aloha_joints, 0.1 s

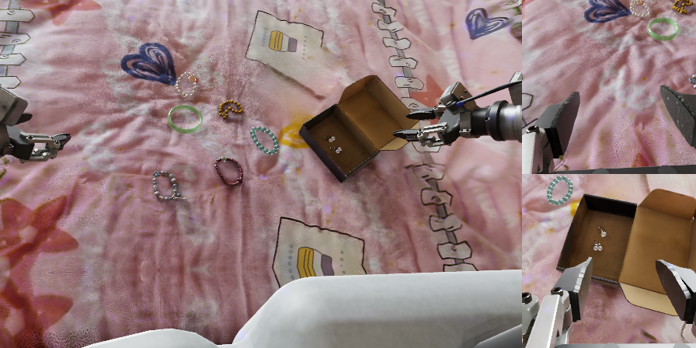R joints 38 8 -91 107 66 -23 -24, 476 -255 180, 43 49 -76, 75 -66 0, 58. L joints -13 12 69 -109 -69 16 22, 437 399 196, 61 -36 -71, -50 -86 0, 69. Camera 14 207 873, 44 -20 -87, -8 -98 18
[-0.222, 0.207, 1.197, -1.901, -1.207, 0.271, 0.382, 0.68, 0.659, 0.135, -1.586, 1.865, 1.149, -0.407, -0.419, 0.57]

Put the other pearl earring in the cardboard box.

[-0.222, 0.207, 1.197, -1.901, -1.207, 0.271, 0.382, 0.70, 0.677, 0.013, -1.571, 1.921, 1.159, -0.380, -0.417, 0.70]
